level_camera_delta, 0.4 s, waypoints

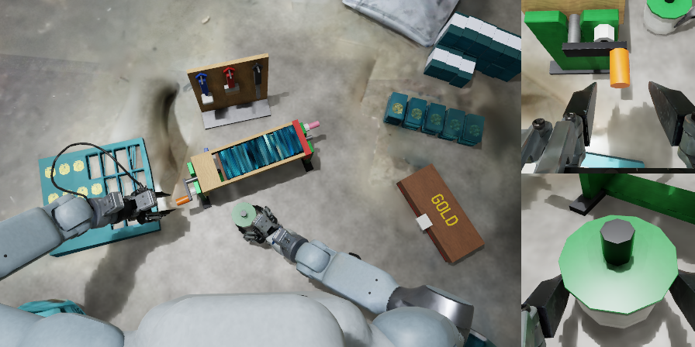R -52 1298 168, -66 58 48, 59 -1 81, 74. L -261 1169 188, 60 76 23, 35 1 -94, 44. Camera 1329, 0 97 23, 100 0 0

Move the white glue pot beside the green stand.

R496508502501500500490 L500500500500500500501
